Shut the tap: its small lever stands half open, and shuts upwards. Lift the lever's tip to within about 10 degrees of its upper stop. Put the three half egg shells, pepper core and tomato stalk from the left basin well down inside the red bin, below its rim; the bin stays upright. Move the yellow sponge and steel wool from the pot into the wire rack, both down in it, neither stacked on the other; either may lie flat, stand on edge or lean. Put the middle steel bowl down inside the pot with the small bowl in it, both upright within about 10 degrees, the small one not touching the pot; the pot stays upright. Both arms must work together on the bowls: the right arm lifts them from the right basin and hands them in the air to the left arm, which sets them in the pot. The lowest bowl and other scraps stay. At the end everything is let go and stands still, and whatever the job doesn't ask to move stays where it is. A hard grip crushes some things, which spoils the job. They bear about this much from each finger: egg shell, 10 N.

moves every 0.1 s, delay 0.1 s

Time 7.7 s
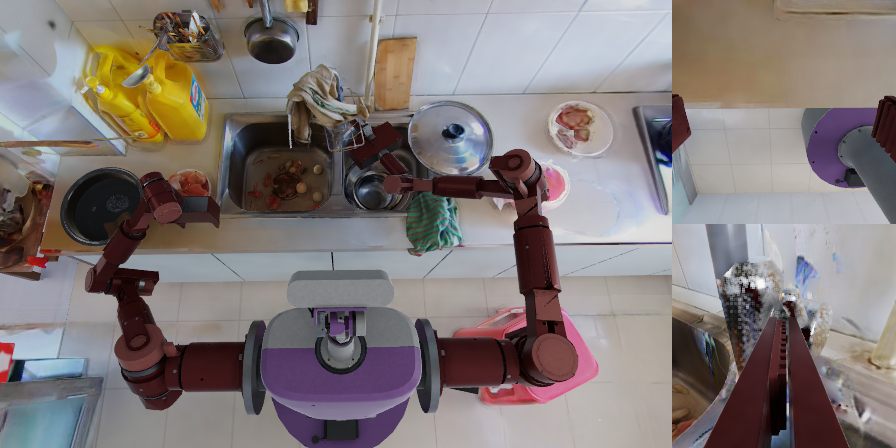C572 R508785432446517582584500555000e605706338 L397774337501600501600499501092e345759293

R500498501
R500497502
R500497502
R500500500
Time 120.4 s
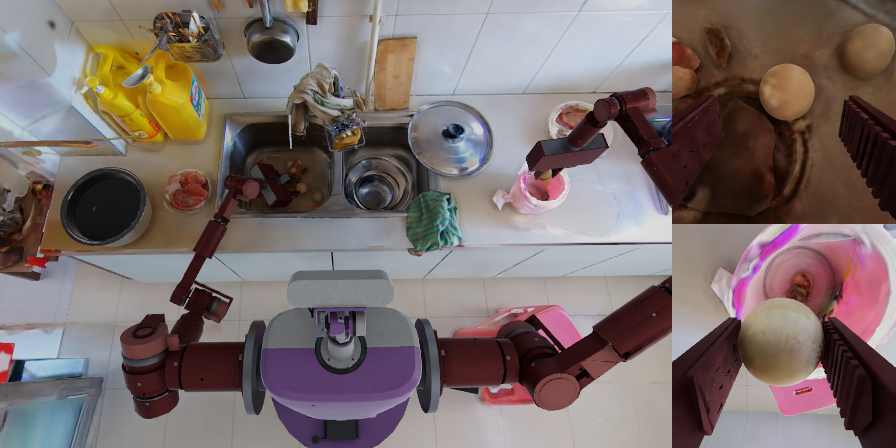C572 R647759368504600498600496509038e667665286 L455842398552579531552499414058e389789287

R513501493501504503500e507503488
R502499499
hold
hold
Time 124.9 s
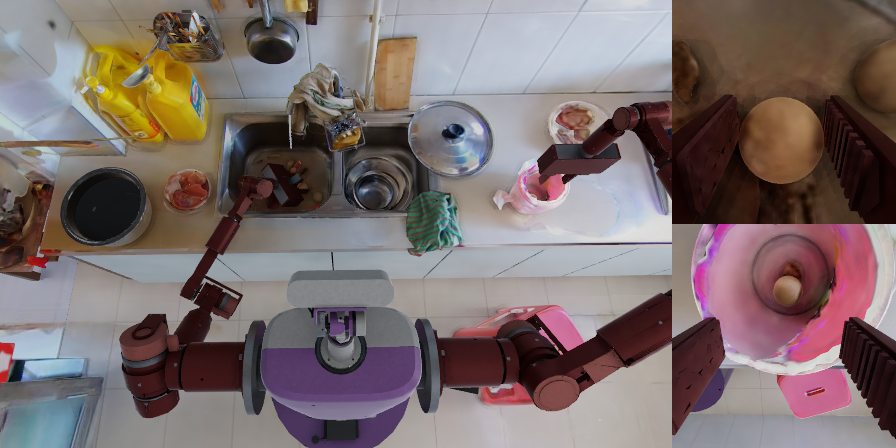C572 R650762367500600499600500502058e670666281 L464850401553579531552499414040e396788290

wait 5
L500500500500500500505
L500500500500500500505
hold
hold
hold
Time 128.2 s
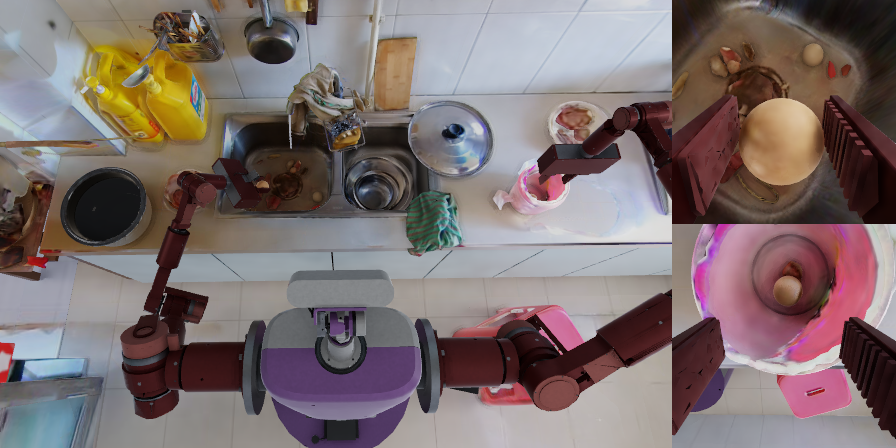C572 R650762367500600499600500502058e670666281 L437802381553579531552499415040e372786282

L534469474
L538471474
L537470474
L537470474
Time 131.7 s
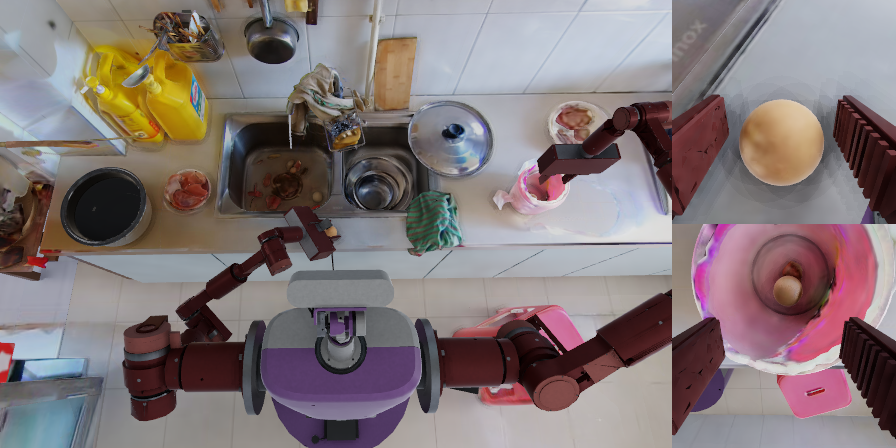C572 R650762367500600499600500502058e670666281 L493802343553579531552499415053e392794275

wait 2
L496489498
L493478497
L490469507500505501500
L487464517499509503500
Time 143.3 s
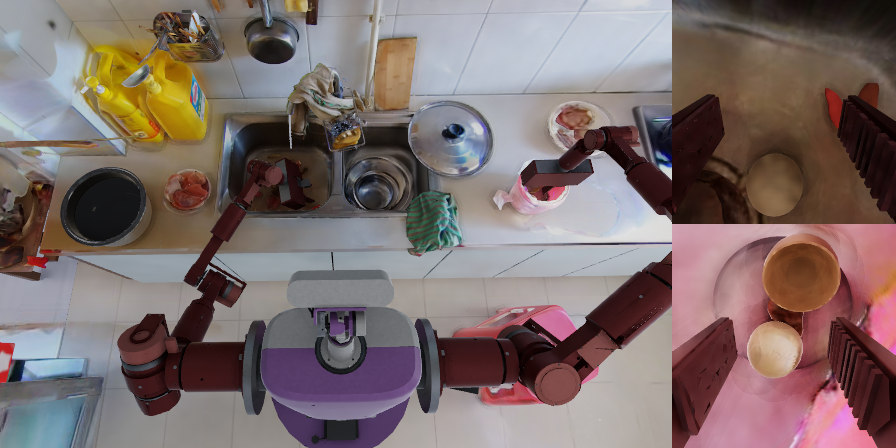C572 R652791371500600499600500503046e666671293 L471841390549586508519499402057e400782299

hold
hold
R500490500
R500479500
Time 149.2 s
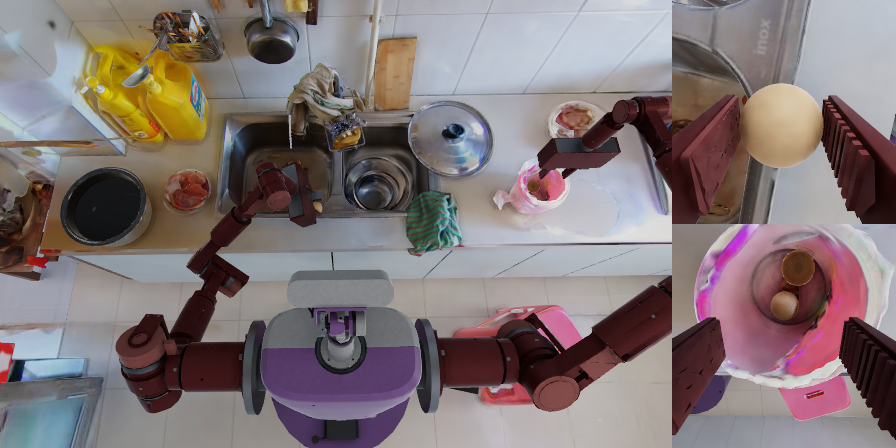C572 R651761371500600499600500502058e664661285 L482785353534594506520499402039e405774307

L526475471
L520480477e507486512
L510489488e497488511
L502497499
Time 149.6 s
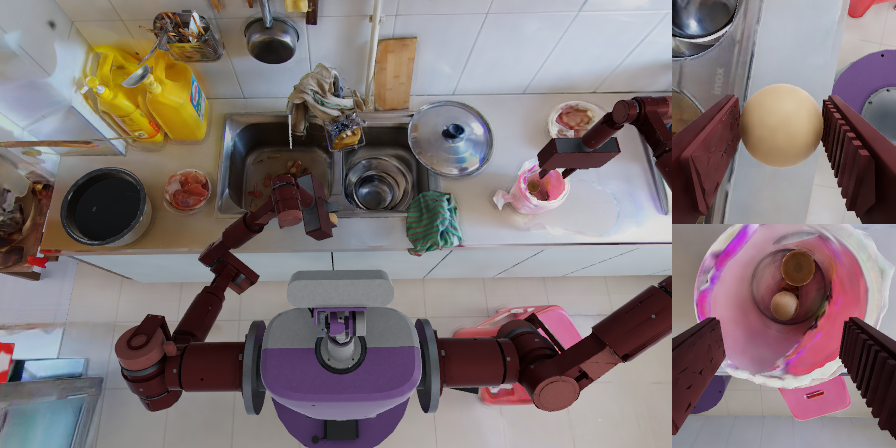C572 R651761371500600499600500502058e664661285 L493774342534594506519499402039e413771310

hold
hold
hold
L500518501e494509492
L501556503e481527475
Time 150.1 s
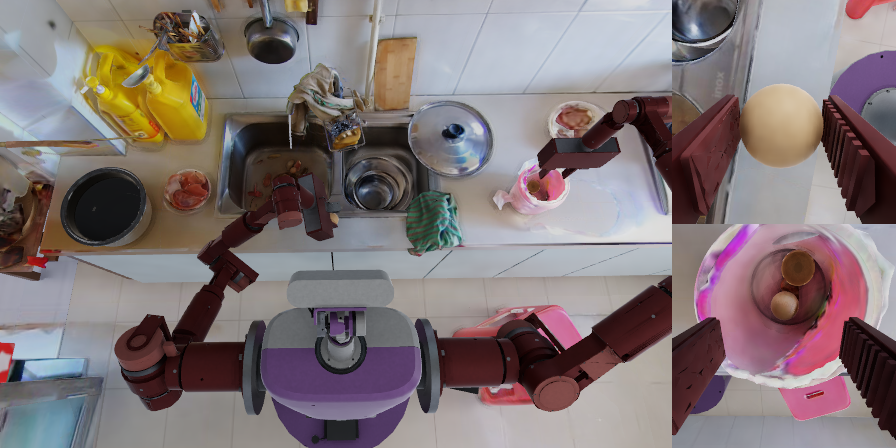C572 R651761371500600499600500502058e664661285 L493775342534594506519500402039e411771310

L500585500e472537461
L497572496e477529466
L497532496e489513484
L499506499
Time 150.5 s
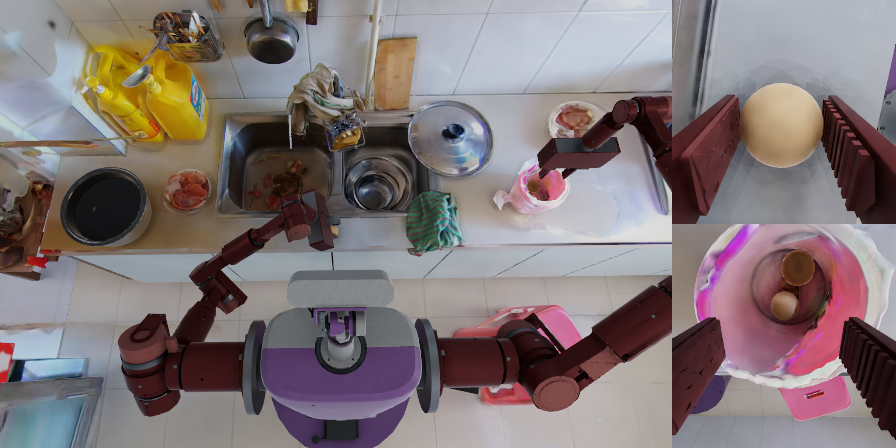C572 R651761371500600499600500502058e664661285 L493803342533594506519499402039e403782299

hold
hold
hold
L500500500500500500513
L500500500500500500513
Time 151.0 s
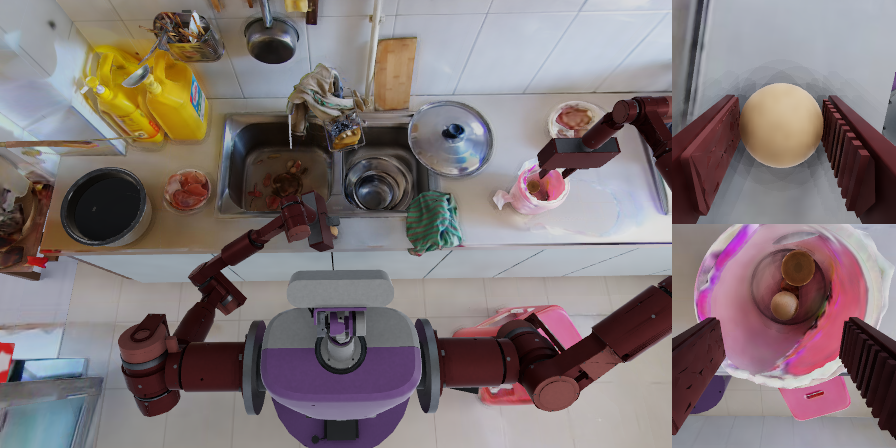C572 R651761371500600499600500502058e664661285 L493803342533594506519499402043e403782298

hold
hold
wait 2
L497486499
L495472498
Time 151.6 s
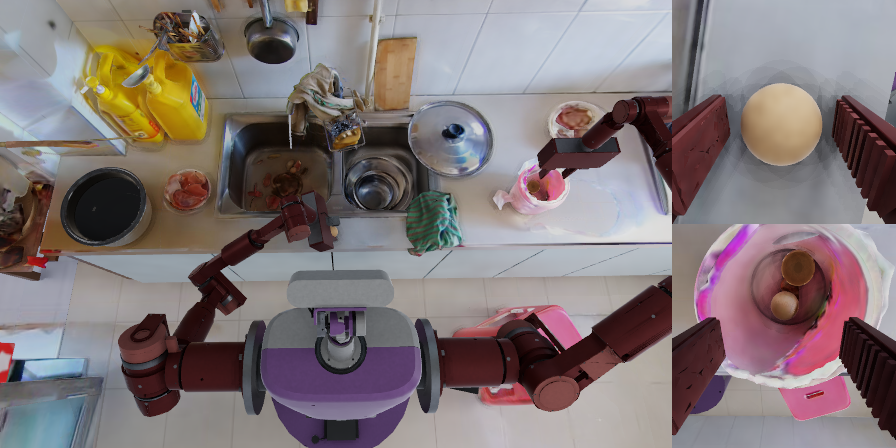C572 R651761371500600499600500502058e664661285 L492802342533594506519499402051e403782298

L492464485498494500500
L489460471495488499500
L491468470495489499505
L493478473496490500505
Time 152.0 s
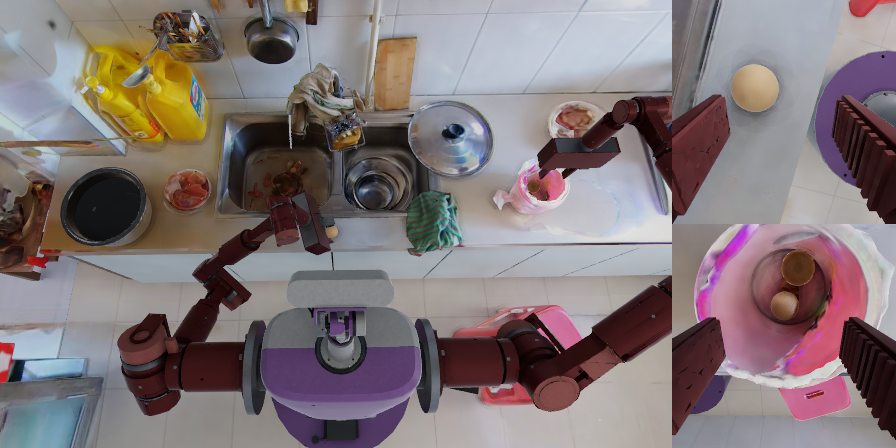C572 R651761371500600499600500502058e664661285 L489787334533594506531495405053e407780301

L497489485498495500500e500498503
L500498496e494497504
L499500501
hold
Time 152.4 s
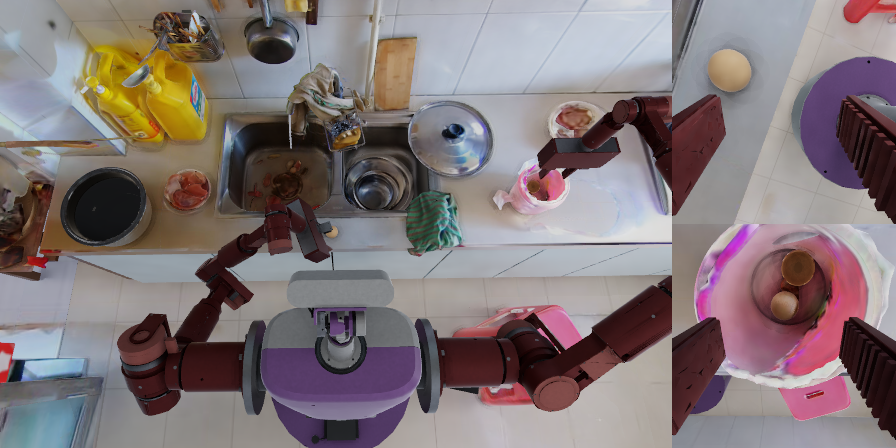C572 R651761371500600499600500502058e664661285 L488783328533594505536492407056e408780301

hold
L499499501500499500500e497499502
L496496505499497501500e492492510
L492492510498495502500e484482520
L487487515498492503500e476473528
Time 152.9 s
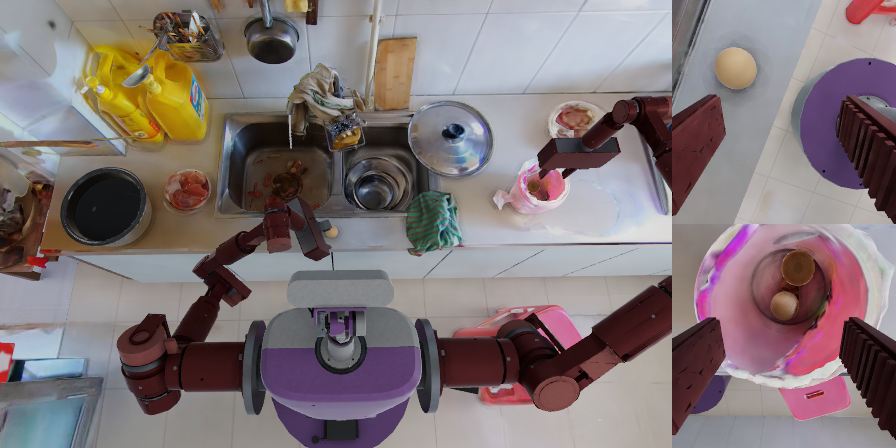C572 R651761371500600499600500502058e664661285 L486781329532595505540491409056e405777305

L481482519497489503500e470463533
L476476521496486504500e464453534
L472470522495482504500e461444534
L469463522495479503500e459437529
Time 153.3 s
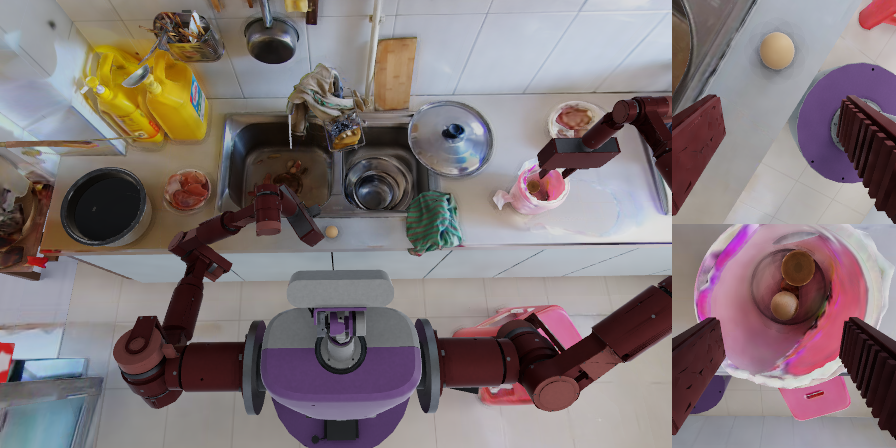C572 R651761371500600499600500502058e664661285 L479775336527596504554488417056e394763316

L467456520494477502500e457431523
L467450516493475501500e457428516
L468445512492473499500e459429507
L471442507492473498500e460432499
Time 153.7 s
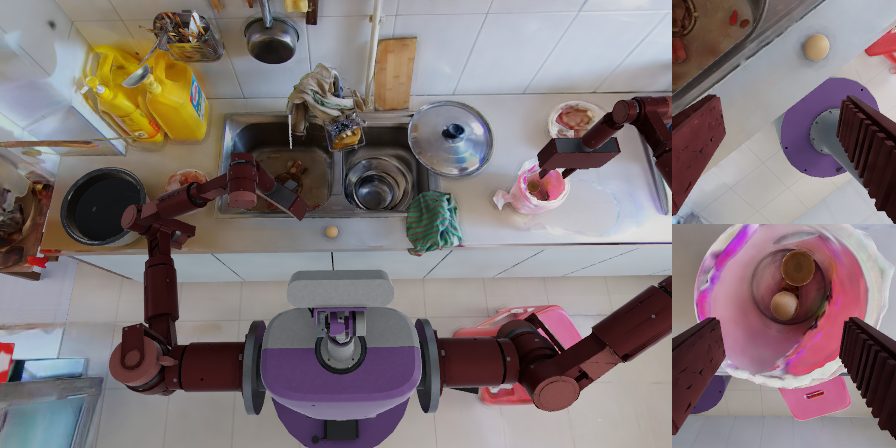C572 R651761371500600499600500502058e664661285 L466757343523597502580483442056e376735326

L475442502493474496500e463436492
L478444498494476495500e466445487
L482449496494479494500e472454485
L487457494495483494500e478464485
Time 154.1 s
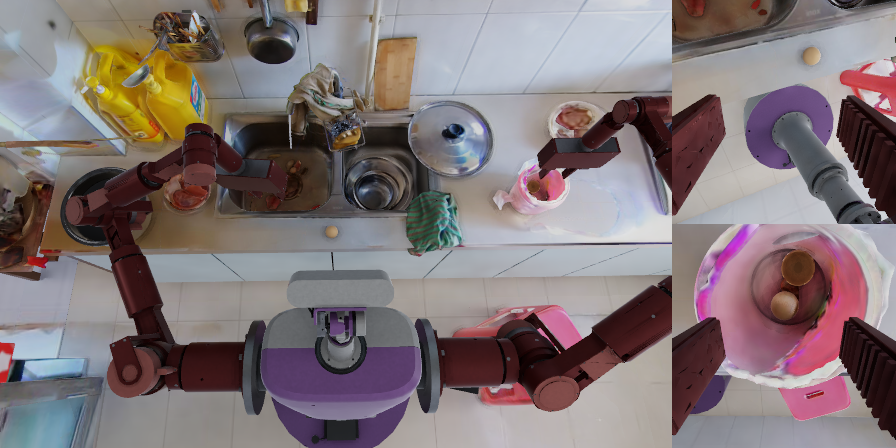C572 R651761371500600499600500502058e664661285 L454731343529596500595472485056e359706323

L491467494496488496500e485474488
L495480497498494498500e492484493
L499493499e497494497
hold
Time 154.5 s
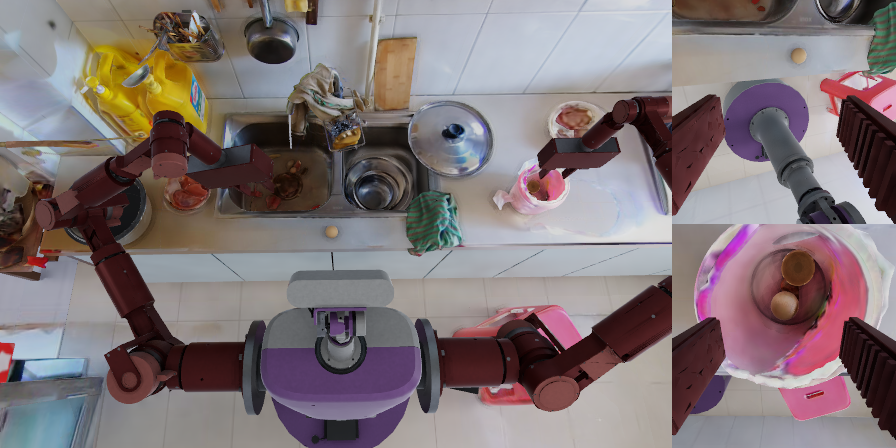C572 R651761371500600499600500502058e664661285 L451719341534594500594466500056e353696318

hold
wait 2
R495500504500498499500e497499503
R479499513500493497500e488497516
R455501523500486494500e476495531
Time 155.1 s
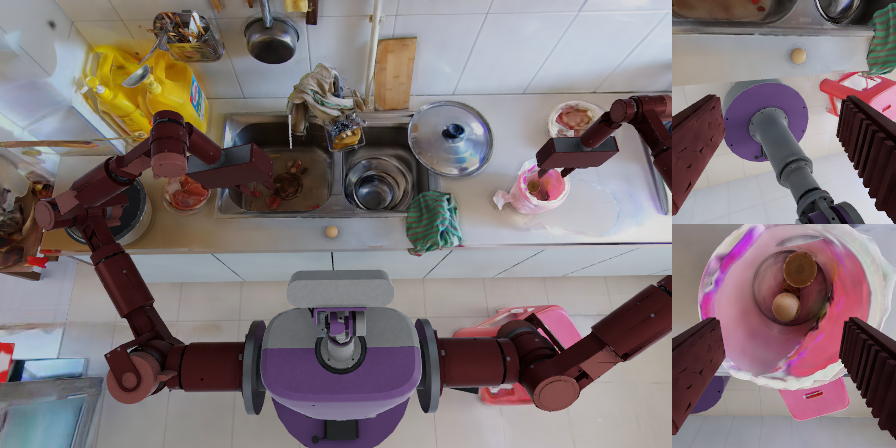C572 R649761372501600499600499505058e662660288 L451719341534594501594466501056e353696318

R430506530499478492500e463497545
R405513531499472492500e450501556
R382522524498468493500e439508561
R363532512497465494500e429517562
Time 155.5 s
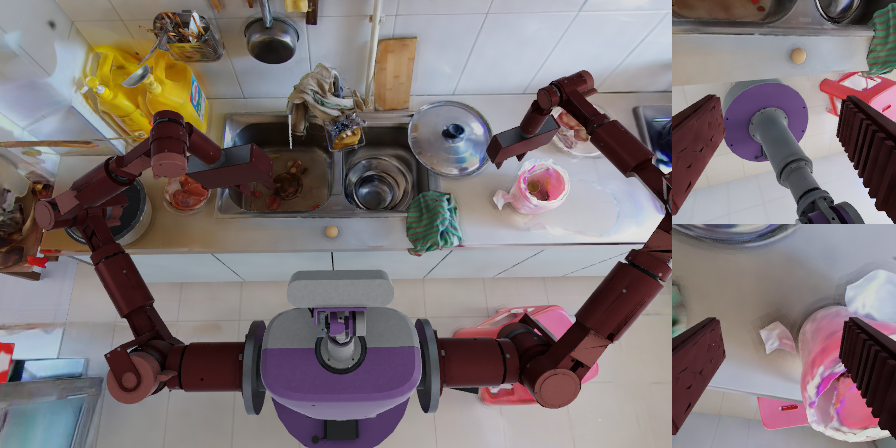C572 R615765384512599501591488539058e644661307 L451719341534594501594466501056e353696318

R348540494497463497500e421527558
R341543473497463500500e418534549
R344542452496464503500e417539538
R354537436495466505500e421541527
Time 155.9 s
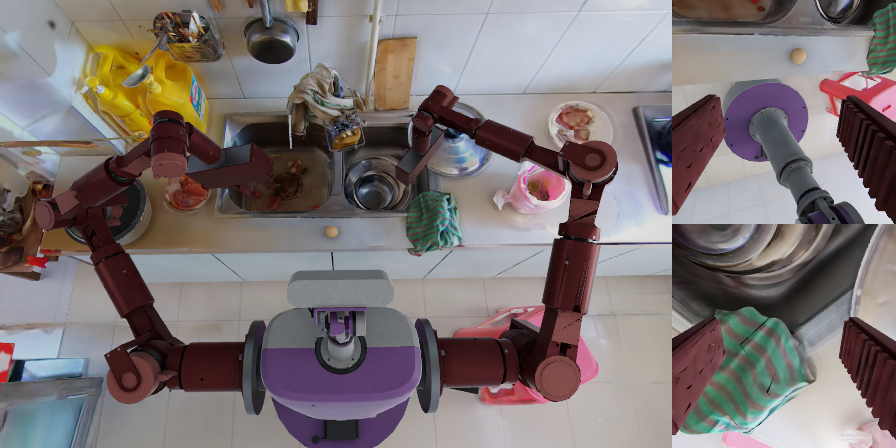C572 R558779381515599505563487577058e615670328 L451719341534594501594466501056e353696318

R371529428495471507500e429539517
R395519430495477507500e441533508
R424511442496483506500e455525503
R457506464498490504500e475515500
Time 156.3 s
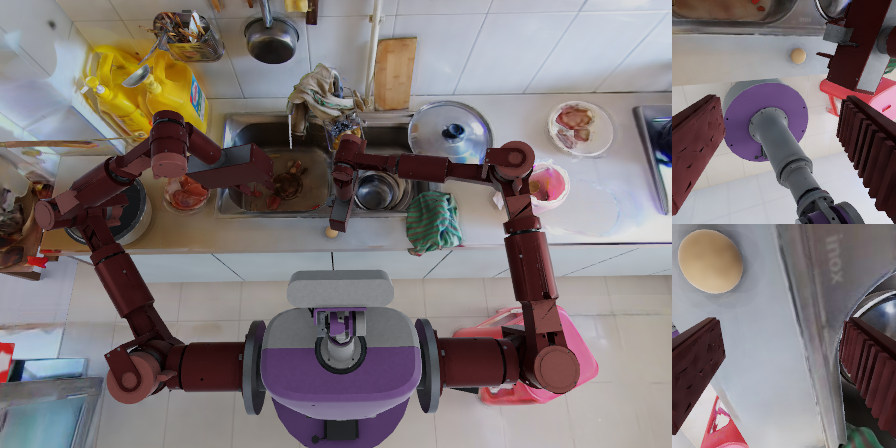C572 R499791348503600501521498598058e584686336 L451719341534594501594466501056e353696318

R484502486499496501500e490506500
R497500497
hold
hold
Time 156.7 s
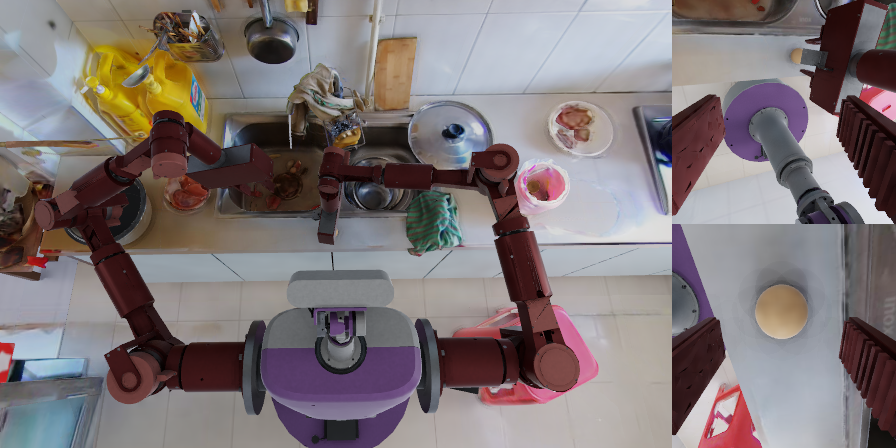C572 R492792342501600500515500599058e578691336 L451719341534594501594466501056e353696318

hold
R500513500e499507501
R499537500e495521503
R500541499e495524503
R500521498e498512501
R500505499
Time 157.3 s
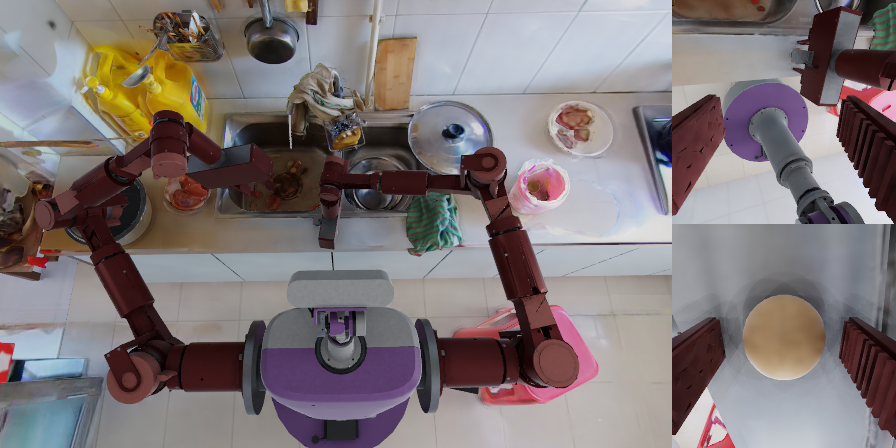C572 R492805341501600499515501599058e577697336 L451719341534594501594466501056e353696318

hold
hold
hold
R500500500500500500479
R500500500500500500479
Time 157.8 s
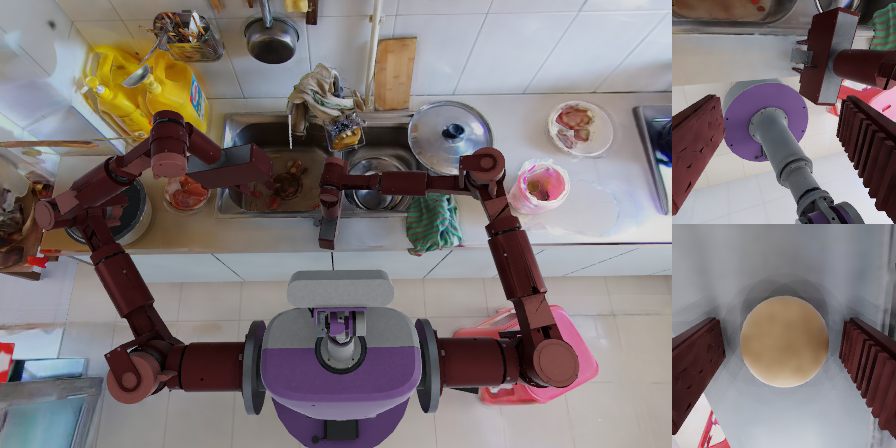C572 R492805341501600499515501599051e576697336 L451719341534594501594466501056e353696318

R500500500500500500493
hold
hold
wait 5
R500500500500500500505
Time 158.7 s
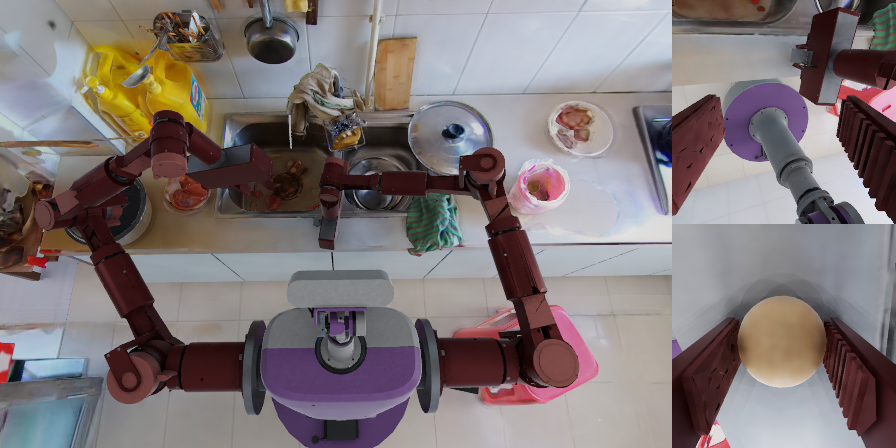C572 R492805341501600499515501599039e576697336 L451719341534594501594466501056e353696318

R500500500500500500505
hold
hold
hold
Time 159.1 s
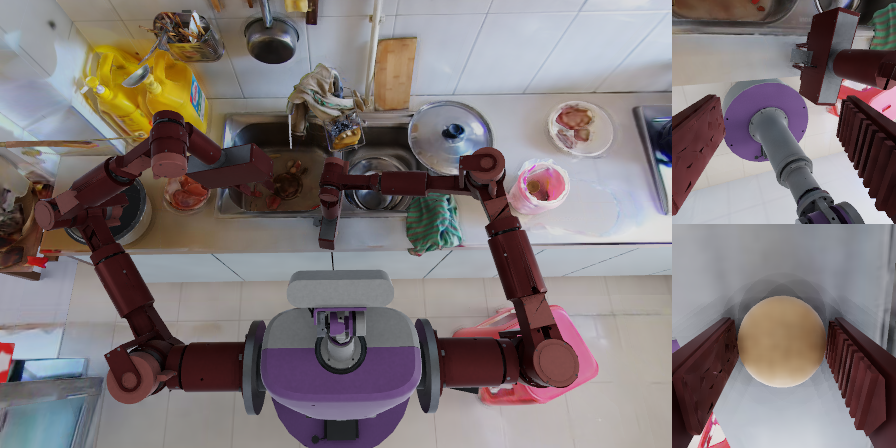C572 R492805341501600499515501599044e576697336 L451719341534594501594466501056e353696318

hold
R500500500500500500492
R500500500500500500492
hold
hold
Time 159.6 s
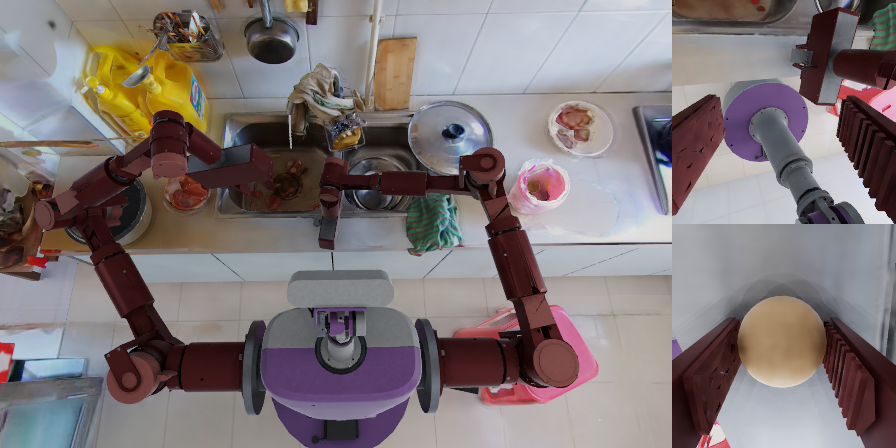C572 R492805341501600499515501599039e577697336 L451719341534594501594466501056e353696318

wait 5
R502488500500501500500
R505477501500502500500
R518471504500508500500
R531469506500513500500
R530475506501512500500
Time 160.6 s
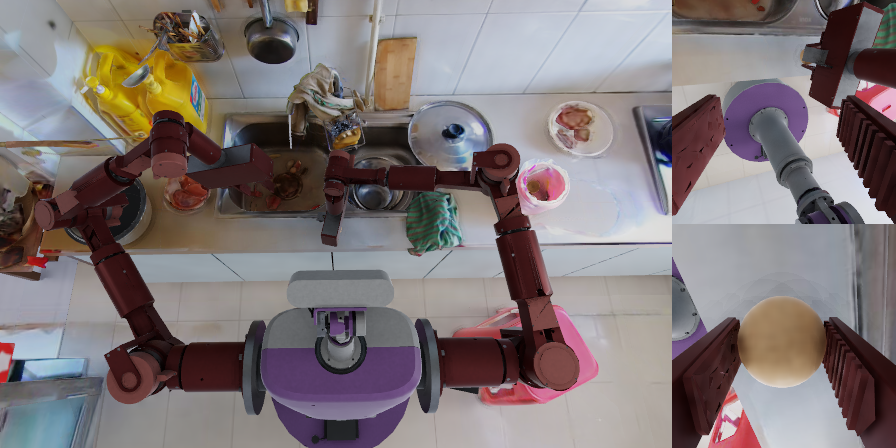C572 R497796342501600499524501597039e582691336 L451719341534594501594466501056e353696318

R524481505501510500500
R513490503500505500500e516497500
R503498502e506503501
R500500500
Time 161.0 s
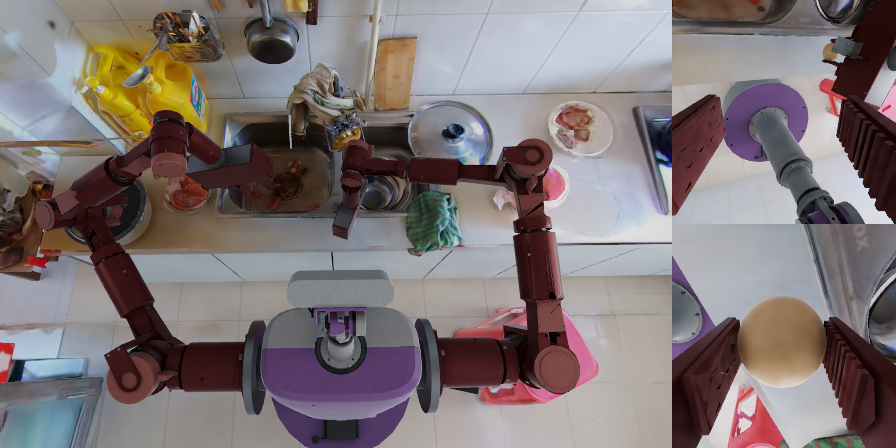C572 R506789344501600500535500594039e591686336 L451719341534594501594466501056e353696318

hold
hold
R511500508500502499500e507497499
R540497528501508497500e522487496
R578490551503516493500e541473490
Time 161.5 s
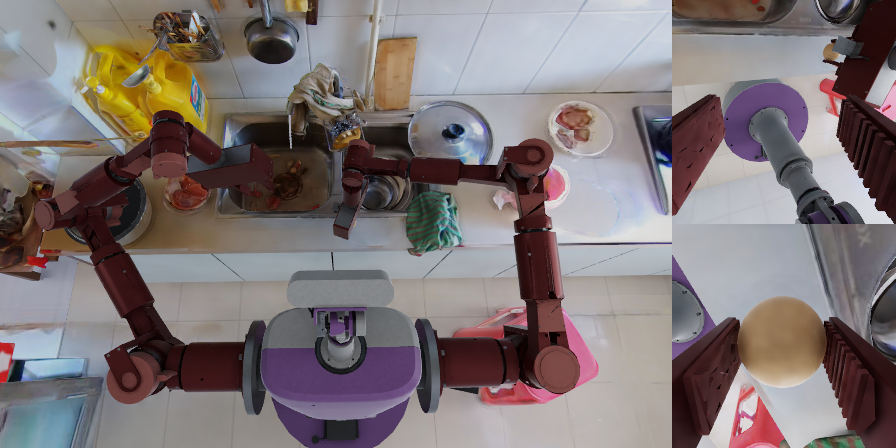C572 R509789346502600500537500593039e595684335 L451719341534594501594466501056e353696318

R612480565504524492500e557463482
R639470566503530493500e569458470
R657460555503534495500e576458458
R664454536503536498500e578462446
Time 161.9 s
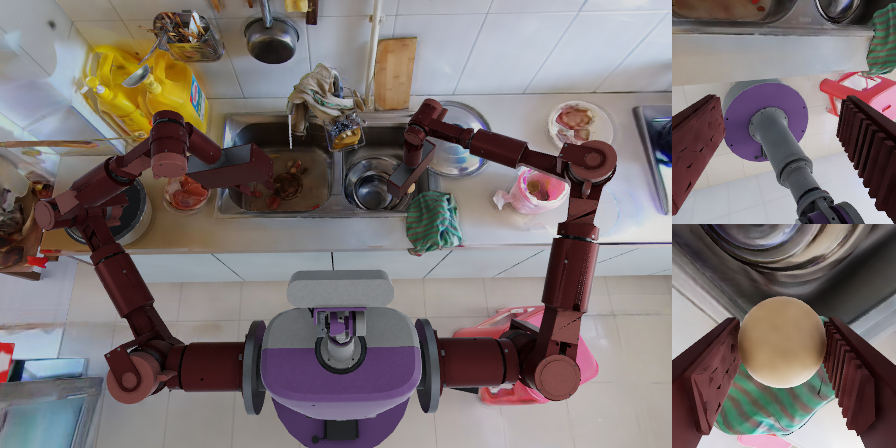C572 R560779373513599501569490572039e619670325 L451719341534594501594466501056e353696318

R661455514503537502500e575469437
R647462494503536505500e568479433
R626471479503532507500e558490435
R600481473503526508500e547497442
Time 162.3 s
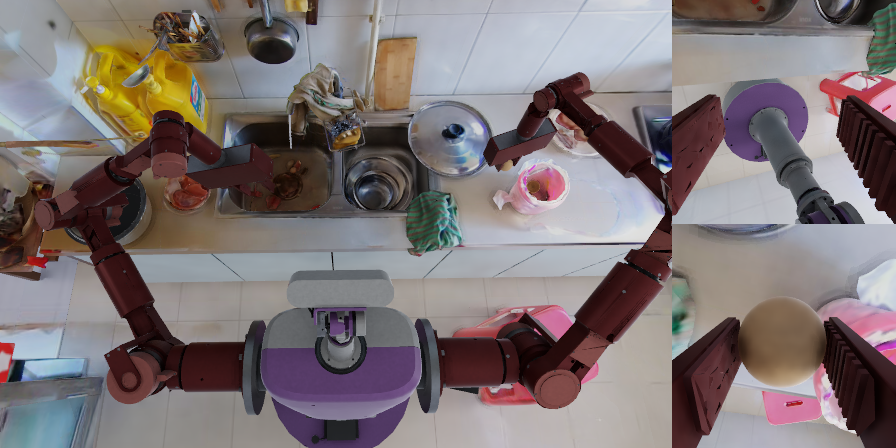C572 R619764380511599498594490532039e648658304 L451719341534594501594466501056e353696318

R570490475502519508500e533502455
R539496483501511505500e519503474
R514499493500504502500e507502490
R502500499
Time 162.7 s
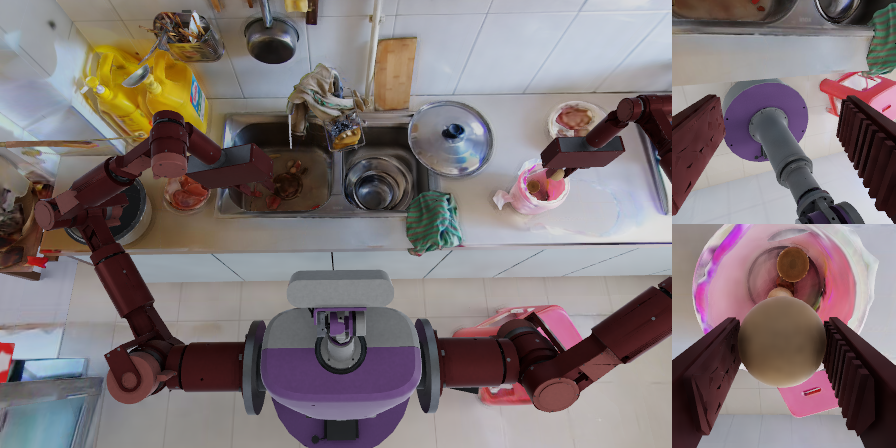C572 R652759370500600499600500502039e663658285 L451719341534594501594466501056e353696318

hold
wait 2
R501520503e501506505
R502565506e503522520
R503596503e505534527
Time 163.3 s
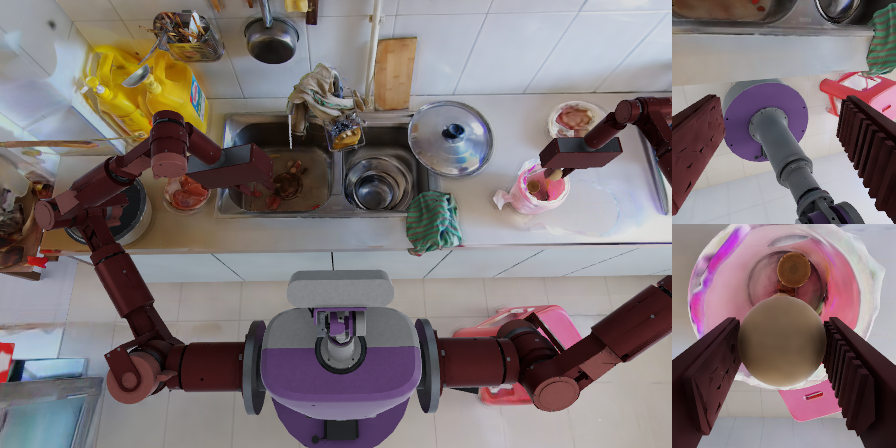C572 R652766372500600500600500502039e664660287 L451719341534594501594466501056e353696318

R503579496e504529521
R501534496e502513508
R500507499
hold
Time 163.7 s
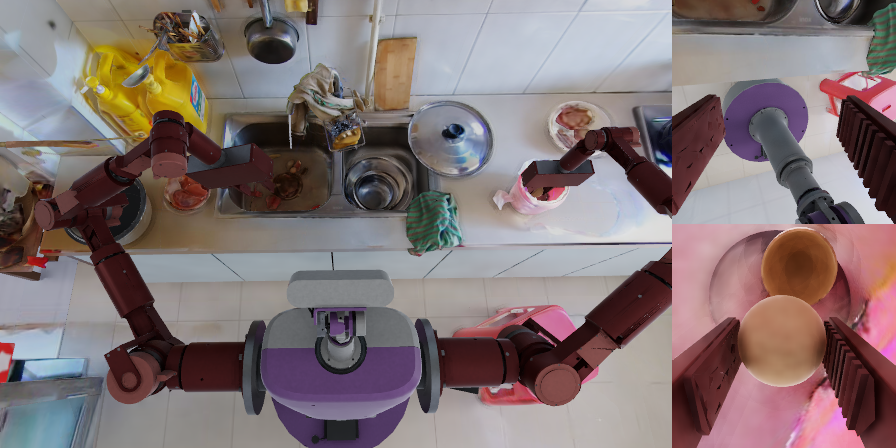C572 R653791370500600498600500502039e664670294 L451719341534594501594466501056e353696318

hold
hold
R500500500500500500505
R499500500500500500505
hold
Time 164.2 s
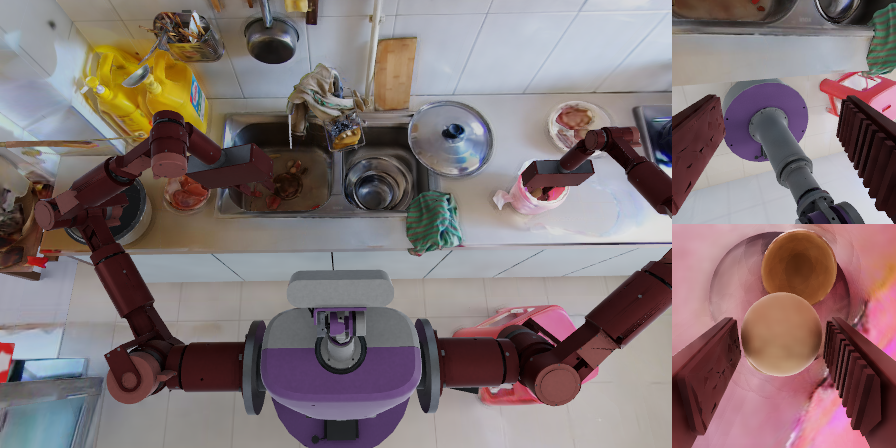C572 R653791371500600498600500502042e665670294 L451719341534594501594466501056e353696318

hold
hold
hold
R500486500
R500473500
